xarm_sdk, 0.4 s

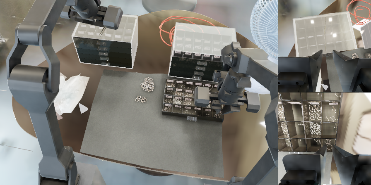R 292 -200 40, -2 -2 -100, 2 -100 1, 11. L 453 229 208, 44 -7 -89, -15 -99 0, 23. Camera -119 -1 702, 55 9 -83, 16 -99 0
right.set_servo_cartesian([292.2, -199.6, 40.4, 179.1, 1.2, 1.1])
right.set_gripper_position(111)
left.set_servo_cartesian([453.4, 228.8, 207.9, -180.0, -26.5, -8.7])
left.set_gripper_position(228)

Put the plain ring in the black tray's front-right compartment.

right.set_servo_cartesian([293.2, -198.6, 28.8, 179.4, 0.7, 1.4])
right.set_gripper_position(72)
left.set_servo_cartesian([453.4, 228.9, 207.8, -179.9, -26.5, -8.7])
left.set_gripper_position(240)
